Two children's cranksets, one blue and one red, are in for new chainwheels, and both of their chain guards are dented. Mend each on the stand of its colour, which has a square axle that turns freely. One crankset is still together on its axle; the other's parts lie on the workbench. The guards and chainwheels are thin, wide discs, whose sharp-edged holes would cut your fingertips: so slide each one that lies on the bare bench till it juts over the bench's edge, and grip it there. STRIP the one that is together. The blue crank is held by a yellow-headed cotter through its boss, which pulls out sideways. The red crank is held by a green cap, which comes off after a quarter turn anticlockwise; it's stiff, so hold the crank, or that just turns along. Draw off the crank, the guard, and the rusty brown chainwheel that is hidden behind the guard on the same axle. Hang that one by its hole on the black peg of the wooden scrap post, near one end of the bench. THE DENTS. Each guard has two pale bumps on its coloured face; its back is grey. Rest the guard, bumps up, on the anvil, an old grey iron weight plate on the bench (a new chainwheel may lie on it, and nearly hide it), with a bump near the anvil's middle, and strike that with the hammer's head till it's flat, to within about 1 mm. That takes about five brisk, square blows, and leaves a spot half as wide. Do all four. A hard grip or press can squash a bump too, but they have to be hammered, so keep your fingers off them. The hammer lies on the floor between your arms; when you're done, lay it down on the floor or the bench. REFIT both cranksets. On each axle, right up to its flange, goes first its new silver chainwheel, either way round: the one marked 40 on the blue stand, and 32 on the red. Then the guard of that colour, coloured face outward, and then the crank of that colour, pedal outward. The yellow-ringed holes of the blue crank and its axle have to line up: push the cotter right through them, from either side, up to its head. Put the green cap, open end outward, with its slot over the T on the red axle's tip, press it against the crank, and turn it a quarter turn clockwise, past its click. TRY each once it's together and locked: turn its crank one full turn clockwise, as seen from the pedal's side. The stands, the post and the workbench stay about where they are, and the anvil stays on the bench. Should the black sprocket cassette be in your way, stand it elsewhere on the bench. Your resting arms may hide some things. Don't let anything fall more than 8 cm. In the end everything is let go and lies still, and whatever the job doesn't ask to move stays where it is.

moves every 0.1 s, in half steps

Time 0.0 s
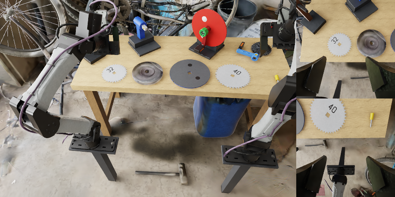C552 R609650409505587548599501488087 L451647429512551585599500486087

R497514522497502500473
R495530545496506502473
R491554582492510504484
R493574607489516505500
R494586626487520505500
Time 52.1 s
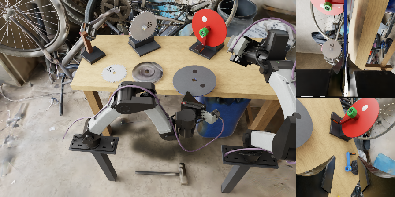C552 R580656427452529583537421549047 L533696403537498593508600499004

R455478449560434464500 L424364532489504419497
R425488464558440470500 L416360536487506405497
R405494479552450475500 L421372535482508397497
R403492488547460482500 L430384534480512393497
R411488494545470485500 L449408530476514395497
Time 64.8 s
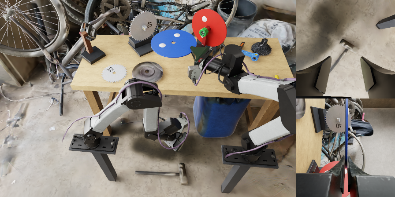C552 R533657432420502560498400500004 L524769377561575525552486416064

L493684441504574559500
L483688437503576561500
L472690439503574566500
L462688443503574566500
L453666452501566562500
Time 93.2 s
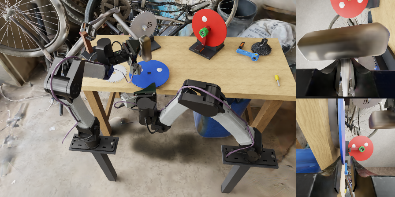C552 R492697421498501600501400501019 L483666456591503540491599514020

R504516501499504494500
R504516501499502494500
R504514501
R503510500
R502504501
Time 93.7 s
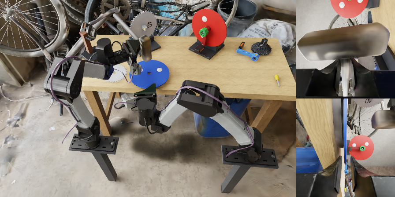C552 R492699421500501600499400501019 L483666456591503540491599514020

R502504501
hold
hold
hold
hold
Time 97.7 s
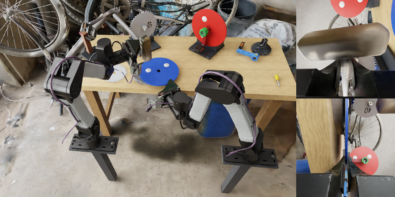C552 R511699427464501593498400500004 L483666456591503541491599514020

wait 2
L505598503
L513696506
L511620505
L501496498492500501490
L496378488504502498479
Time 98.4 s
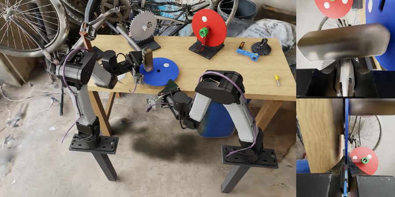C552 R511699427464501593498400500004 L483681457591504542490599512020

L497362490507502497481
L503510502503502500480
L507678510489502505480
L506650509477502508490
L500536497474502509490
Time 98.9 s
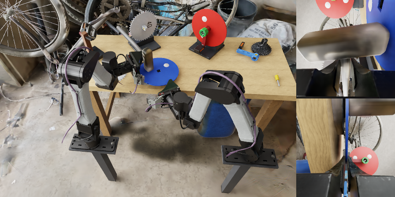C552 R511699427464501593498400500004 L483685458590503543491599513021

L496384488
L502362487506506499490
L507508500504506501490
L510680507491504506490
L508654506479504509490
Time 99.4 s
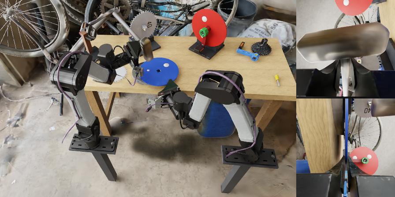C552 R511699427464501593498400500004 L484676458591498542493598520020

L501538496474504509490
L498386486
L504360488506506499490
L507508500503506500490
L510680507489504505490
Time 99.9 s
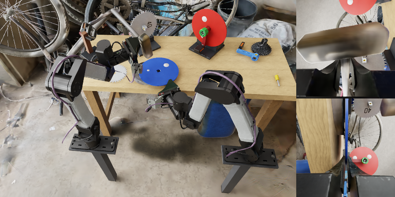C552 R511699427464501593498400500004 L483665457591494542495597526020

L508654506477504508490
L501540496474502509490
L498384486
L502360487506506499490
L507412497503506500490
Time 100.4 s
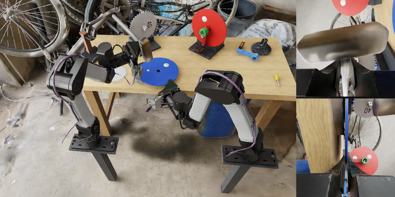C552 R511699427464501593498400500004 L483665456590497543494598521020

L507486505489504505490
L507540507480504508490
L505548506479504509490
L507532505487504505490
L505524503491504506490
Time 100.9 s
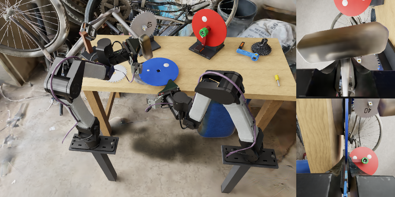C552 R511699427464501593498400500004 L483665456591500542492598516020

L505516503495504504490
L504510505
L504504505
L501498506
L499494504
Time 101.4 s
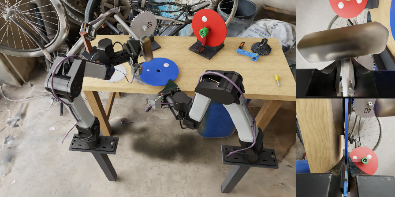C552 R511699427464501593498400500004 L484667456591503540491599514020

L499492502
L499494502
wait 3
R489482495500496500497 L489496505
R476464488500490500497 L480494508500498500490
R453460479500480500497 L484494506
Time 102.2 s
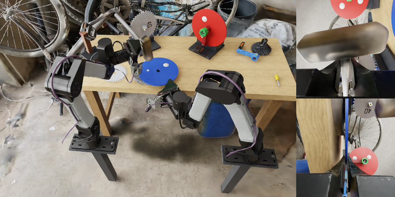C552 R510698427463502593496400501004 L483666456592502540491599515020

R431460469502470501497 L485496507
R413468463504464505497 L492498504
R407474461505460506497 L494500501
R426484470504466508497 L494500501
R443494477506474509497 L494500501
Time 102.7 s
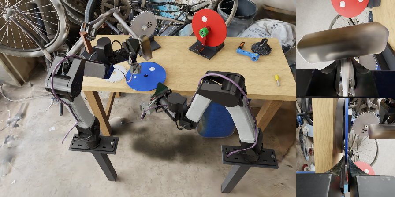C552 R497698421447505584494400502004 L482666457592502540491598515020

R465502487505484511497 L494500501
R477508491505490511497 L496500502
R484506488504492508497
R485504490503492507497
R488502489502492504497 L498496499
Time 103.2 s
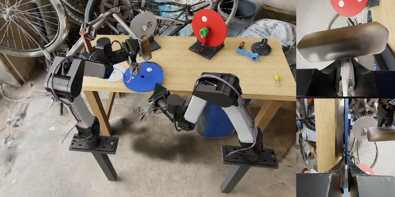C552 R495699421445502583497400500004 L482667457591503540491599514020

R488500489500492503497 L498496499
R488500489500492503497 L498496499
R488502489500492503497 L500496497
R490500490500494503497 L501496498
R495500494 L501496498
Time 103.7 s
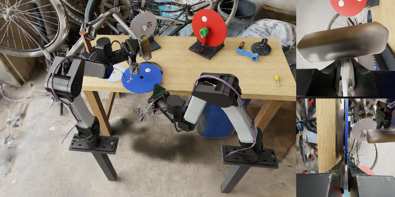C552 R494699420442501582497400499004 L482667457591503541491599514020

R498500496 L501496498
L500496497
L501496498
hold
L500496497
L506592495
L514690490
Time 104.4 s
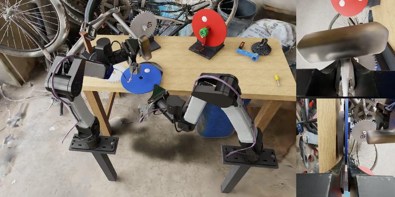C552 R493699420442501581497400499004 L482669458591501541492598517020

L511618491
L504510483492500501490
L501378478505500496490
L504364481508502496490
L510514493
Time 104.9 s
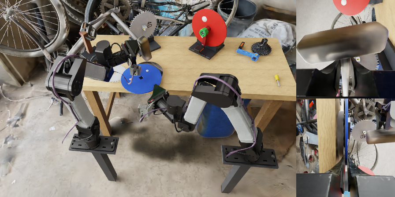C552 R493699419442501581498400499004 L481663456591497542493597523020

L513688502488502504490
L512666501474502506490
L504554488470502508490
L500400476
L506362477507504497490
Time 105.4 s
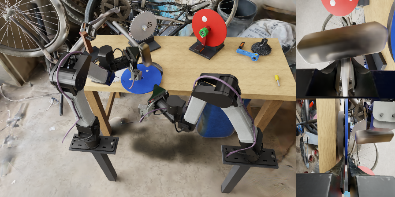C552 R493699419442501581498400500004 L481672457590501543491598516020

L510512490
L513690499486504502490
L512670501474504506490
L506558487468502507490
L503398475
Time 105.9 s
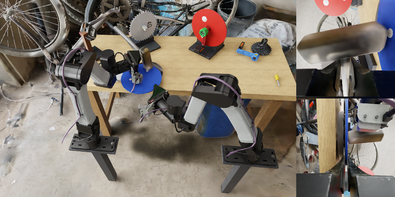C552 R493699419441501581498400499004 L481681458590504543489599512020

L506360477507506497490
L511512491502506497490
L513692499486504502490
L512672501473504508490
L505558486468502507490
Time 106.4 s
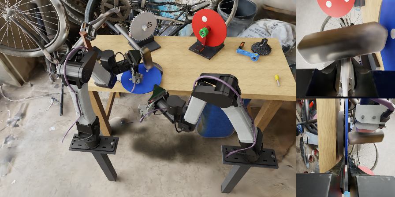C552 R493699419441501581498400499004 L482684459591504542490599513020

L500396476
L507362476507506497490
L511418488
L511498495486504502490
L510558500474502506490
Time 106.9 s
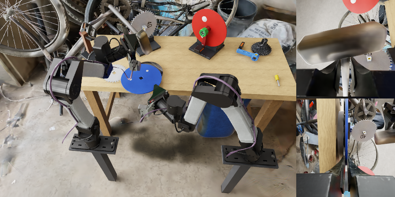C552 R493699419441501581498400499004 L481659456591496542493597524020

L510566500474502506490
L508552499480502503490
L510544497485502504490
L508540499486502502490
L506536499489502502490
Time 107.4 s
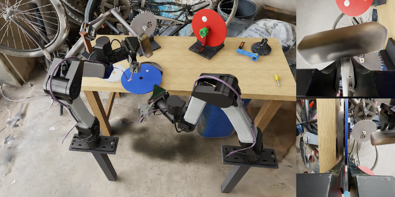C552 R493699419441501581498400499004 L482663456591500541492598518020

L502530501492500501490
L500520500494500501490
L500504500
L500494500
L500492500
L500492500
R497484498 L498462499
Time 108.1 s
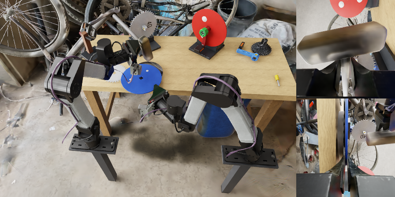C552 R493699419441501581498400499004 L482667456591503541491599514020

R493468495503498500497 L498434499
R479464481506494499497 L482428460480496503490
R465460463510488500497 L466416420464492506490
R458456446514488500497 L461436375444494510490
R454450433519488501497 L466474354429498514490
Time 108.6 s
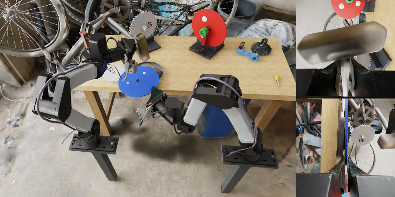C552 R489699414438503578492400498004 L478657443590512542488599497020

R502444455519500501497 L466526354412496521490
R554436486519514504497 L459568353397490528490
R600426522516528509497 L440580360393480534490
R621416544514536515497 L423570360397472538490
R634414560514540518497 L416554360406466539490
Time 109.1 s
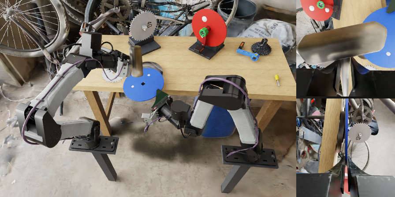C552 R499697412441505581483402494004 L471662419582546534477581446020

R635414561514542518497 L415546357411464540490
R638416554514540518497 L426566355411464540490
R641418546516540516497 L431584358406464539490
R638402544514540518497 L449630388410472530490
R633388545513542519497 L465658419415480520490
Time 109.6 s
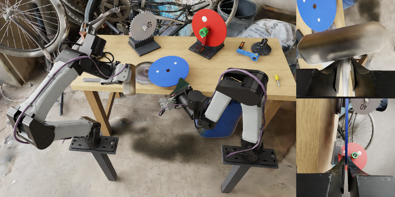C552 R526690423463504593481402497004 L462673398565573518476544413020

R595354535507542525497 L490682451430494512490
R563340522502540526497 L510682468442506503490
R499348504496532527497 L540658474460512494490
R455362495496526527497 L559642476473516490490
R437406485493518520497 L576634468480514493490
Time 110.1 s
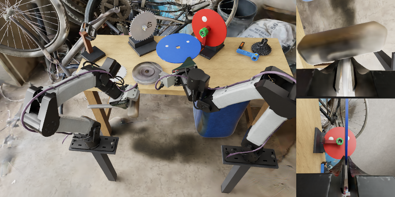C552 R529663426481500598492400498004 L464708394558582496470516406020

R447436485494516515497 L588634459477510501490
R479464492496516512497 L592640457479500509490
R497478498499514512497 L588642462481490516490
R506478499502510511497 L584644461486482520490
R503470500504508515497 L580644456489478522490
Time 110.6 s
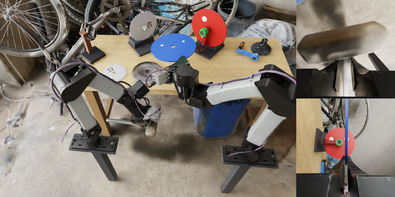C552 R524662425486505599490401504004 L483738386549586484461505408020

R500466500507506517497 L575644450492474521490
R498462499509504519497 L573642449494472523490
R497464498507502517497 L578638455498472520490
R497470498507502515497 L579636458499472519490
R498478499506500512497 L568642455498472520490
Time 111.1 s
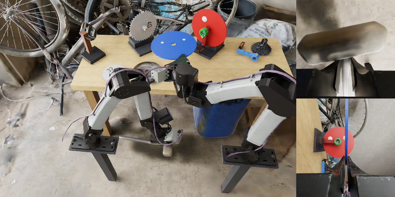C552 R524658425488502599495400502004 L502767375540591487466501406020

R500486500504500508497 L549648451497472525490
R500494500 L531658453494472530490
L517662456490474535490
L507666463489474536490
L499668467488476541490
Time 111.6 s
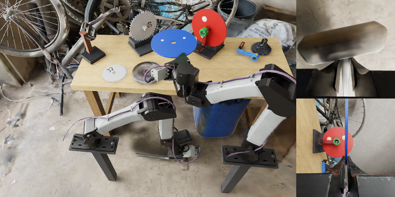C552 R524657425488501599498400500004 L523798367540591489476499403020

L480664469488478545490
L463660469487480550490
L439642472485482553490
L425626474485484553490
L409604480487486552490
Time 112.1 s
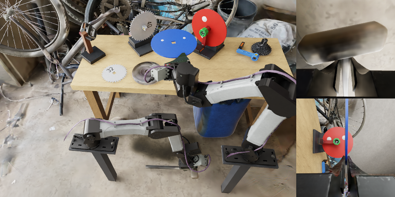C552 R524657425488501599498400500004 L535824364537592488483494402020

L403588481488490548490
L401568481490492545490
L402554482490494542490
L399544483491494540490
L399538483491494540490
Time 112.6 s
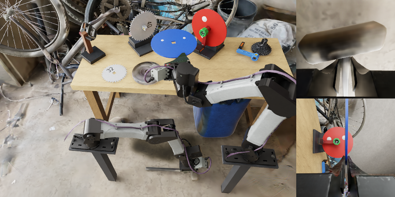C552 R524657425488501599498400500004 L536831364535593488485492401020

L398534482489494539490
L399532483491494537490
L399530483491494537490
L399530483491496537490
L404528483491496537490
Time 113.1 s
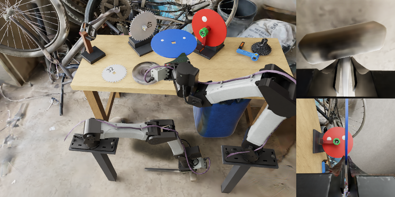C552 R524657425488501599498400500004 L533833364532594487487491401020

L413522485493498534490
L432510489495498528490
L454500492497500522490
L471496496497502515490
L480494498497502510490
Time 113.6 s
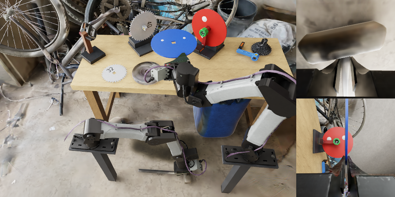C552 R524657425488501599498400500004 L525836362522596485489487401020

L486494500499502509490
L494494501
L499494502
L506494502
L510494503
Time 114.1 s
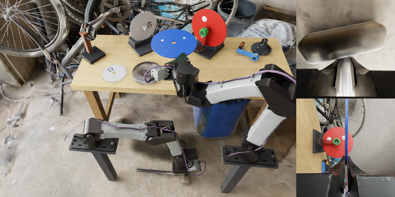C552 R524657425488501599498400500004 L522836362518597484490486402020

L510494503
L510494503
L510494503501500496523
L510494503501500496523
L510494503502500497520
